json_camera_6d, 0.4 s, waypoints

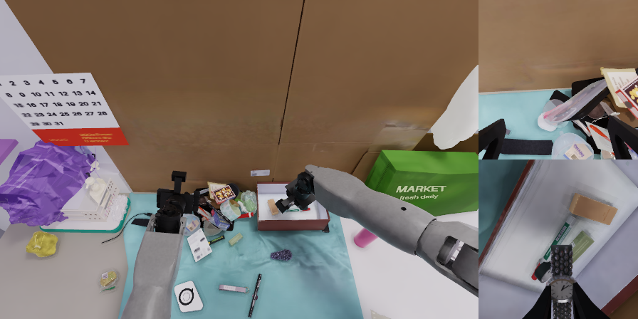R 219 164 934, -5 50 87, -57 -73 39, 18. L -205 119 836, -7 -23 97, 99 11 10, 89. Base. Camera 968, -1 -63 -77
{"right": {"position": [0.219, 0.164, 0.934], "rotation": [-0.821, 0.473, -0.320, -0.569, -0.727, 0.385], "gripper": 0.018}, "left": {"position": [-0.205, 0.119, 0.836], "rotation": [0.132, -0.967, -0.218, 0.989, 0.113, 0.097], "gripper": 0.089}, "base": [0.000, 0.000, 0.000]}

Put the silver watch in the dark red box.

{"right": {"position": [0.218, 0.151, 0.982], "rotation": [-0.948, 0.270, -0.170, -0.317, -0.859, 0.403], "gripper": 0.000}, "left": {"position": [-0.205, 0.119, 0.836], "rotation": [0.132, -0.967, -0.219, 0.989, 0.113, 0.098], "gripper": 0.090}, "base": [0.000, 0.000, 0.000]}
